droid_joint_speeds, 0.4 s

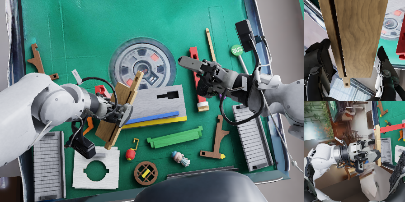R joints -22 -26 50 -132 94 52 -6, 390 -67 460, 50 75 -43, -19 -40 -90, 120. L joints 124 50 -124 -114 130 7 39, 357 106 295, -1 -49 -87, 60 69 -40, 64. Camera 216 33 1147, 17 -2 -98, -13 -99 0

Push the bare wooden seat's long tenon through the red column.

[-0.39, 1.12, 0.01, -0.11, -1.21, -1.67, 1.13, 0.00, 0.42, -0.09, -0.10, -0.24, -0.73, -0.54, -0.98, 0.82]
